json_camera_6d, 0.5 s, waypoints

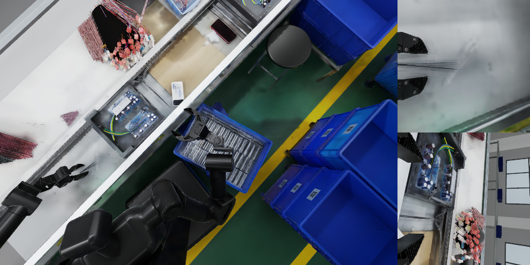R -118 -70 968, -84 -45 30, 49 -87 6, 82. L -663 215 1163, 35 -16 92, 57 82 -7, 8. Camera 1828, 0 -9 -100
{"right": {"position": [-0.118, -0.070, 0.968], "rotation": [-0.235, -0.203, -0.951, 0.493, -0.867, 0.064], "gripper": 0.082}, "left": {"position": [-0.663, 0.215, 1.163], "rotation": [0.745, -0.551, -0.376, 0.569, 0.819, -0.072], "gripper": 0.008}}

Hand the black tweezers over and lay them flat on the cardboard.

{"right": {"position": [-0.118, -0.070, 0.968], "rotation": [-0.235, -0.203, -0.951, 0.493, -0.867, 0.064], "gripper": 0.082}, "left": {"position": [-0.663, 0.214, 1.151], "rotation": [0.748, -0.549, -0.372, 0.564, 0.822, -0.078], "gripper": 0.000}}
